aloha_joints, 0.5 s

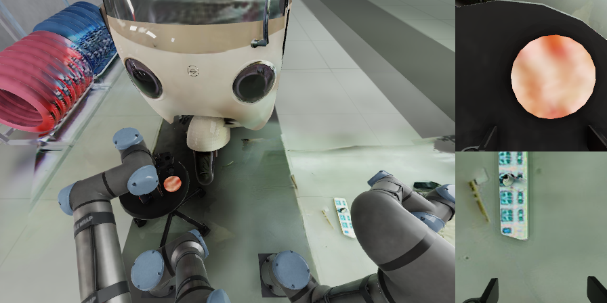R joints -146 -103 -110 -57 90 -51, 179 -759 254, 0 0 -100, -10 -100 0, 88. L joints -61 -55 -121 -93 90 96, 284 256 423, 0 0 -100, -93 -38 0, 88. Camera -76 -34 1124, 62 0 -79, -1 -100 -1
[-1.063, -0.966, -2.116, -1.624, 1.577, 1.682, 1.00, -2.555, -1.792, -1.920, -1.000, 1.574, -0.895, 1.00]

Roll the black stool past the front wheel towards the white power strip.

[-1.486, -1.008, -2.103, -1.603, 1.576, 1.259, 1.00, -2.555, -1.792, -1.920, -1.000, 1.574, -0.895, 1.00]
